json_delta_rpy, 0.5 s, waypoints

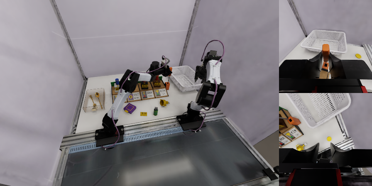R 180 -415 228, 50 -26 -82, -46 -89 0, 44. L 381 -267 208, 25 -97 2, -97 -25 0, 20. Camera -432 176 756, 72 -14 -68, -19 -98 0

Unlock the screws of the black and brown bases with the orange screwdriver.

{"right": {"position": {"x": 0.1, "y": 0.5, "z": 0.5}, "rotation": {"roll": -0.1, "pitch": 0.0, "yaw": -0.4}, "grip": 0.50}, "left": {"position": {"x": 1.4, "y": -0.8, "z": -19.0}, "rotation": {"roll": 1.8, "pitch": 0.4, "yaw": 0.0}, "grip": 0.00}}
